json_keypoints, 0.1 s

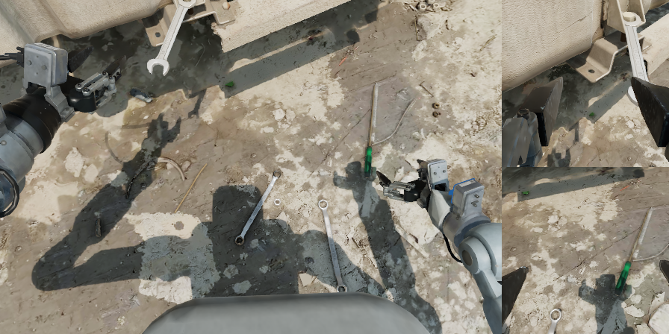R 412 -336 351, 77 21 -61, 25 -97 -2, 101. L 480 222 695, 87 -33 -37, -36 -93 0, 54. Camera 101 13 1185, 36 -1 -93, -4 -100 0
{"right": {"points": [320.4, -361.4, 424.4, 397.3, -277.6, 352.6, 427.4, -395.2, 350.4]}, "left": {"points": [376.1, 261.5, 739.7, 467.0, 186.9, 695.3, 493.5, 256.5, 695.1]}}

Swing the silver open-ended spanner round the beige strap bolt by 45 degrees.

{"left": {"points": [391.7, 233.9, 746.3, 482.4, 161.1, 699.8, 507.8, 227.9, 699.7]}}
